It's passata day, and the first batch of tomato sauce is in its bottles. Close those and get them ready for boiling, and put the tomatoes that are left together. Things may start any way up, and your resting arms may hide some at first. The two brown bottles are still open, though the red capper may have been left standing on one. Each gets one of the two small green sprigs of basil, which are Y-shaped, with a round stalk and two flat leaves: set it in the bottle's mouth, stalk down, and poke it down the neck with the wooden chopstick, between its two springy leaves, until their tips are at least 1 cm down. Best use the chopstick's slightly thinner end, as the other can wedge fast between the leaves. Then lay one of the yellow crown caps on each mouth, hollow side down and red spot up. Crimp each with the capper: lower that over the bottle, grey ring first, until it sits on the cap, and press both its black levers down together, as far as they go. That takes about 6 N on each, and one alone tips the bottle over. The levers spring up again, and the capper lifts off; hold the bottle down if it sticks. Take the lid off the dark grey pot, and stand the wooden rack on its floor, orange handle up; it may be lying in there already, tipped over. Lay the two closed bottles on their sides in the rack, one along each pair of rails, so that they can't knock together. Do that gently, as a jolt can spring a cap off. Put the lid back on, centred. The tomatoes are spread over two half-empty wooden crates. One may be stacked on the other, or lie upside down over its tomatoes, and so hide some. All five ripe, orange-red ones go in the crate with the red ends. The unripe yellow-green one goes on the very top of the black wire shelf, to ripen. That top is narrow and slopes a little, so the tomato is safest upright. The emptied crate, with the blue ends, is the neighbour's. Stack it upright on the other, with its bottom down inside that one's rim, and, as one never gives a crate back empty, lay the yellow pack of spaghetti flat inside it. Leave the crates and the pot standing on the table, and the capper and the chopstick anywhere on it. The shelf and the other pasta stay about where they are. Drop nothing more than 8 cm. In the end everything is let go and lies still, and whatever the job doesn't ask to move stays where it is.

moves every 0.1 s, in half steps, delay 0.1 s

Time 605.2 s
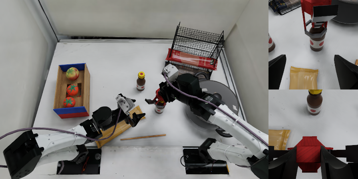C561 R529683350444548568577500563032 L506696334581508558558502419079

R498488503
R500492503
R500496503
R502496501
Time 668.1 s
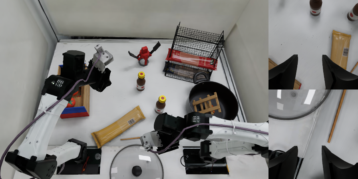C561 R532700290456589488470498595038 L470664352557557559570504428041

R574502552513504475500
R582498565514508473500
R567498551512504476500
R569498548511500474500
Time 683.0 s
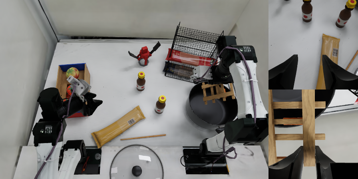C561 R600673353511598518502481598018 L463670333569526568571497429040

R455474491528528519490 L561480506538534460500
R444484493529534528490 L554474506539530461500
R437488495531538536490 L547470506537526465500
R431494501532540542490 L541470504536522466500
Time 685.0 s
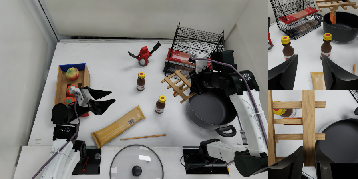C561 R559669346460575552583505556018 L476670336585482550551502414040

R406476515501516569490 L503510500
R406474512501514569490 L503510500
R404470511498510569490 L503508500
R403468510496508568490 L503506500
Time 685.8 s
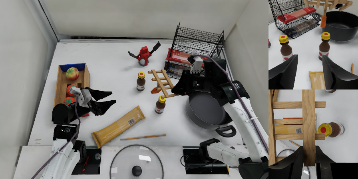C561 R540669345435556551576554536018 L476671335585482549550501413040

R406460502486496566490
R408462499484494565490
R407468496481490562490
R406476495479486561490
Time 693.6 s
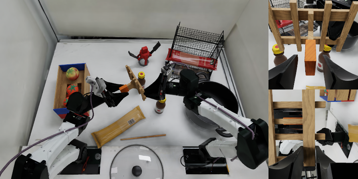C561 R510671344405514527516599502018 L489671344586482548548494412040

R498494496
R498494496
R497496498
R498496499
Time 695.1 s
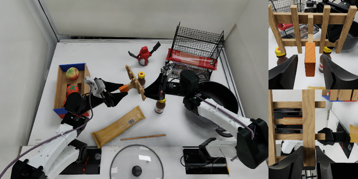C561 R510670344404512526514599504018 L488668343585481548549498413040

L502512501
L502510501
L502506501
L502504501
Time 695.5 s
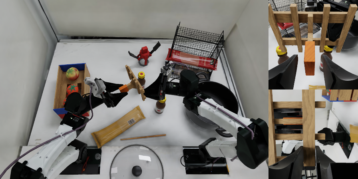C561 R510670344404512526514599504018 L488669343585482549550499413040

L502504501
L503504500
hold
hold
L503504500
L503504500
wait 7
L500502500500500500460
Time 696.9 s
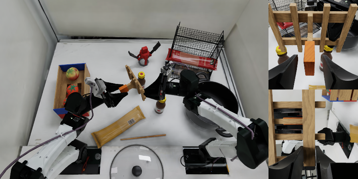C561 R510670344404512526514599504018 L489669343585483549550499413040

L500502500500500500460
L500502500500500500474
L500502500498500499487
L500500500498500499487
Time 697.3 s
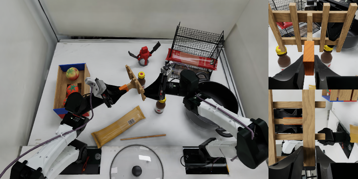C561 R510670344404512526514599504018 L489669343585483549550499413014

L500502500498500499487
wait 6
R500500500501500498519
R500500500501500498519
R500500500501500498518
hold
hold
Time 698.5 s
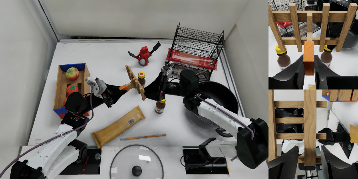C561 R510670344404512526514599504036 L489669343585483550550498413014

hold
hold
R506500499
R513498499
R525496496
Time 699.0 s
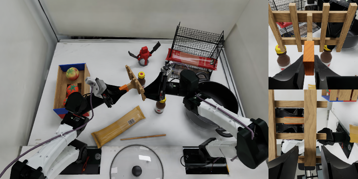C561 R510670344404512526514599504036 L489670343585483550550498413014

R535494492500500500500 L498496499
R550490488 L498496499
R555494485
R541504483
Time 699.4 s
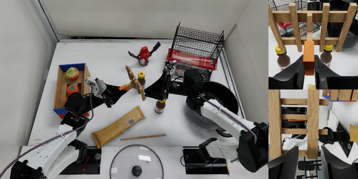C561 R514668344404511527513599505036 L489669343585483550550498413014

R537508482
R534512482495498497500
R536514484495498497500
R533510484
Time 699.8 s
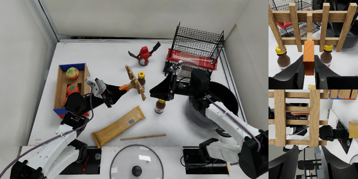C561 R520667343404511527513599506036 L489669343585483549550498413014

R528510485495498497500
R519514487494498498500
R519514487494498498500
R519512487
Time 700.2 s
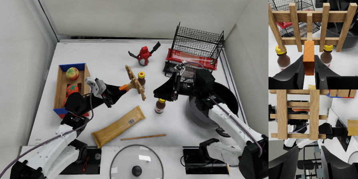C561 R523666342404511527513599506036 L489669343585483549550498413014

R522510489
R520510489
R514512490
R510514490
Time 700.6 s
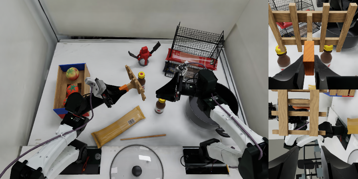C561 R525666341404511527513599506036 L489669343585483549550498413014

R507514493
R507514493
R506512495
R506512495
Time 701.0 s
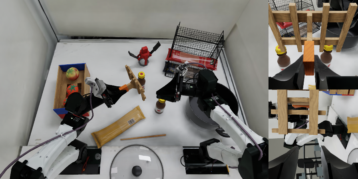C561 R526666341404511526513599506036 L489669343585483549550498413014

R506512495
R506512495
R506512495
R505510496
R504506498
hold
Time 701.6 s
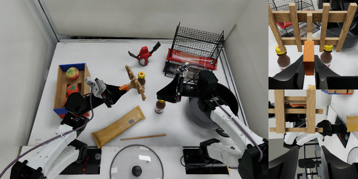C561 R526668340404512526514599504036 L489669343585483549550498413014

hold
hold
R506500502503502495500 L499504502494496501490
R512498504508506489500 L497508505489494502490
R525494510515510479500 L491518509477486506490
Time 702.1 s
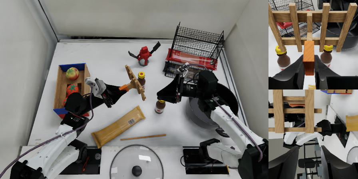C561 R527668340405513526515599504036 L489669343585483550550498413014

R535484520525514468500 L489528516465478508490
R544476528532516461500 L485534521455470508490
R547482528535518456500 L484530526453466508490
R550494523532518454500 L479532529451462507490
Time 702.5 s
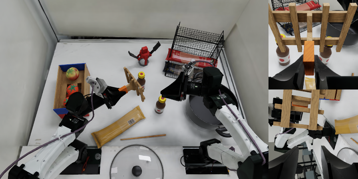C561 R531665342408522534527595514036 L488673344581492558557488418014

R553500522530520453500 L477536530450462509490
R554498523532520451500 L473538528450462509490
R555492526533520450500 L474538526449462511490
R557490527533520450500 L476538524450462509490
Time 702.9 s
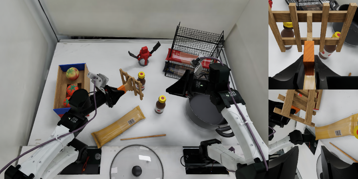C561 R537665343417534545547585524036 L485678346571509570569473433014

R558488528534522451500 L477538523452464510490
R560488530534522451500 L476538520452464510490
R560484530534522451500 L476534520452464510490
R560478530536522452500 L476532517453464508490
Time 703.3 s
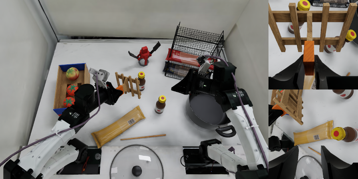C561 R543664345429543556566568531036 L483683349558530575580463453014

R559476531537522450500 L477532516453464508490
R560474530539522451500 L474532516453464508490
R559470531539520451500 L472532515453464508490
R558468533539520451500 L474532513454464510490
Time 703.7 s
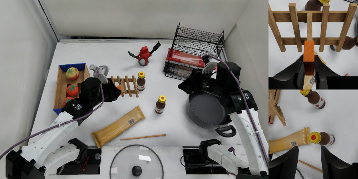C561 R551664348445547569582546534036 L481688352545549575587458475014

R559464534540520453500 L472532512454464510490
R558462533539522454500 L473532510453464511490
R559458534541522455500 L471532509452464510490
R549460532536520462500 L469532510452462510490
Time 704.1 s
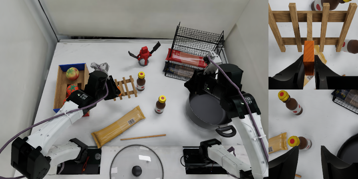C561 R557664350460547579592522533036 L480693354532567567591458498014

R540462533532516469500 L465534508452462510490
R527470528524512480500 L468534504453464511490
R516476526518510488500 L467534501452464510490
R508480520513506495500 L467532501450464512490
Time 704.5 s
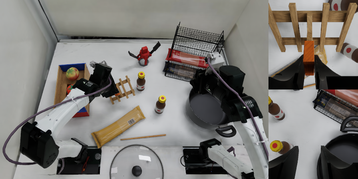C561 R562662352471543585595505530036 L477698357520581555590463522014

R502482518511506498500 L466532500450464512490
R499482516510504500500 L468532497450466512490
R499482516510504500500 L467534491449466513490
R499482516510504500500 L469532488448468512490
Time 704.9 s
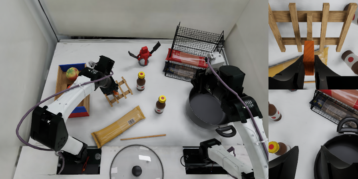C561 R563662352473543586596503529036 L475703360509592539586473543014

R499482516509504501500 L470528487450470512490
R497482515510504502500 L475520483458476507490
R497482515510504502500 L477516477463480508490
R497482515509504501500 L480512476465482508490
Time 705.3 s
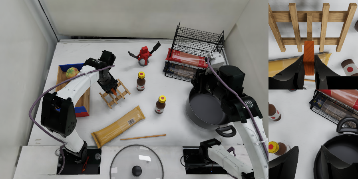C561 R563662352473543586596503529036 L472707363501598522580486558014

R497480515509504501500 L480510479465482508490
R497480515509504501500 L482510480467484506490
R497480515509502501500 L480510479467484506490
R497480515509502501500 L482510477467486506490
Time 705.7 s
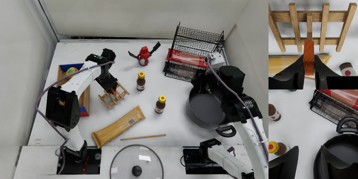C561 R563662352473543586596502529036 L472709364499599513576492565014

R497480515509502501500 L483504476474490506490
R497480515509502501500 L485500472478494504490
R497480515509504501500 L486496471482496505490
R497480515509504501500 L490494473485496504490
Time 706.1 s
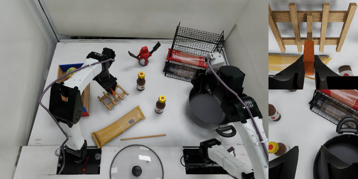C561 R563662352473542587596502529036 L471711364497600505572498569014

R496482512509504501500 L490494476485498504490
R496482512508502503500 L489494478486498502490
R496484512508502503500 L489494478488500504490
R496484512506502502500 L489494478488498504490
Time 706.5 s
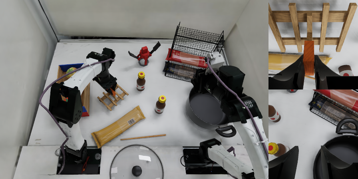C561 R563661353473541587596502529036 L471711364497600505572499570014

R496486512506502502500 L489494478488500504490
R498486510506502502500 L489494478488498504490
R498484510506502502500 L489494478488500504490
R498486510506502502500 L489494478488500504490
R498486510506502502500 L489494478488500504490
R498486510506502502500 L489494478488500504490
R498486510506502502500 L489494478488500504490
R498486510506502502500 L490494479488500504490
R498486510506502502500 L490496483490500503490
R499488509 L493500485492500501490
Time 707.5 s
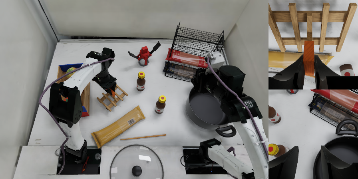C561 R563661353473540587596502529036 L470710363497600502571501570014

R498490506 L495504489493500503490
R499492504 L497504490493500503490
R499494502 L497504490493500503490
R499494502 L497504490
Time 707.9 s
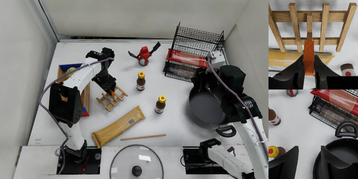C561 R563660354473539588596501528036 L470710362496600501571502570014

R499494502 L497502493
R499496502 L497502493
R499496502 L497502493
R500494500 L497502493
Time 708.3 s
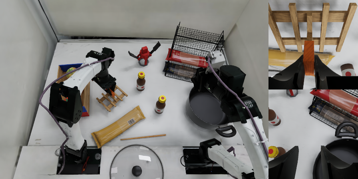C561 R563660354473539588596501528036 L470710362496600501571502570014

R499496502 L497504493
R499496502 L497510493
R499496502 L497516493
R499496502 L499522492
R499496502 L499526492
R500496500 L499530492
R500494500 L498534489
R500494500 L499534487
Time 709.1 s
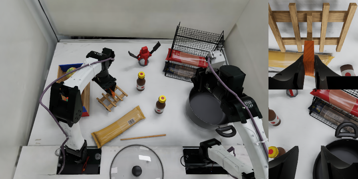C561 R563660354473538588596501528036 L470711363496600501571502570014

L501536488
R500496500 L501536488494502501490
R500494500 L502536490
R500496500 L502532490
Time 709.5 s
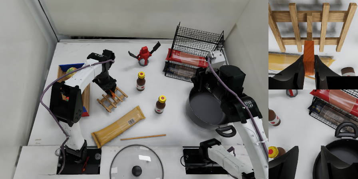C561 R563660354474538588596501528036 L470714362496600501571502570014

R500496500 L502532490
R500496500 L501532488
R500496500 L499530487
R500496500 L499532487
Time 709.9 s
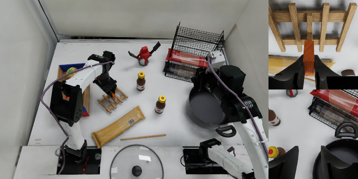C561 R563660354473538588596501528036 L470716363497600501571502570014

L501532488
R500496500 L499530487
R500496500 L500530486
L500528486
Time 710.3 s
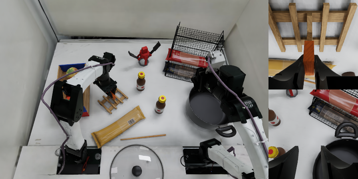C561 R563660354473538588596501528036 L470718363497600501571502570014

R500496500 L500500500500500500490
R500496500
R500496500
R500496500
R500496500 L500500500500500500527
L500500500500500500527
L500500500500500500524
hold
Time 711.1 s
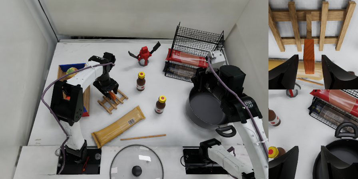C561 R563659354473538588596501528036 L470718363497600501571501570039

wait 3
L500488500
L500476500
L502466497
L501462491
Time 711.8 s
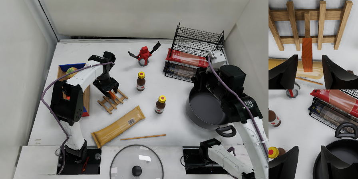C561 R563659354473538589596501528036 L471717364498600502571500570040

L500472486
L499480484
L498488486
L498490489
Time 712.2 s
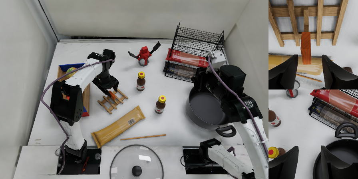C561 R563659354473538589596501528036 L471714364497600501571501570040

L500490490
L501490491
L500490493
L500490493
L500490493
L500490493
L500490493
L500490493
L501490496
L501492498
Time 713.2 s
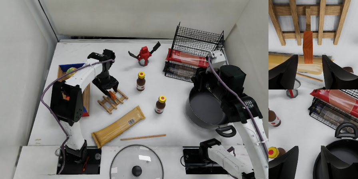C561 R563659354473538589596501528036 L470714363497600501571502570040

L500494500
L500494500
L500494500
L500494500
L500494500
L500496500
L500496500
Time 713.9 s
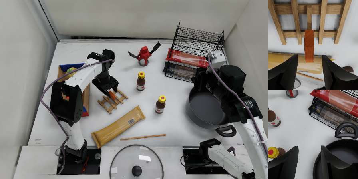C561 R563659354473538589596501528036 L470713363497600500571502570040

hold
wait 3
L498490499502504504500
L500478497505508506500
L502452497512514514500
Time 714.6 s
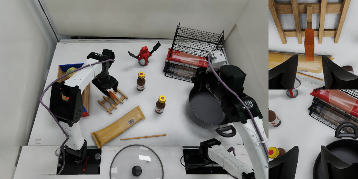C561 R563659354473538589596501528036 L470712363497600501571501571040

L503432495520520521500
L510434490527528521540
L510448485529532521540
L514478480533534516528
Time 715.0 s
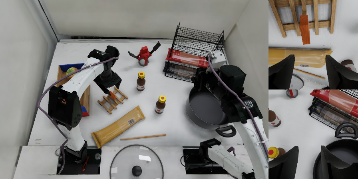C561 R563659354473538589596501528036 L473703362493599512577498564065

L519502479535536512500
L525522481538538509500
L535522492541540504500
L542520503546540500500
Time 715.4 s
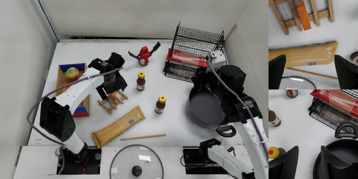C561 R563659354473538589596501528036 L477700354493596527587492549080

L544516507549540500500
L548514509550538498500
L550510508552538499500
L551510511553538498500
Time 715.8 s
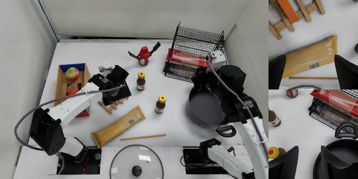C561 R563659354473538589596501528036 L482703349502589545594483529080

L552508509553538498500
L552506509552538495500
L555502509552536495500
L556500507553536493500
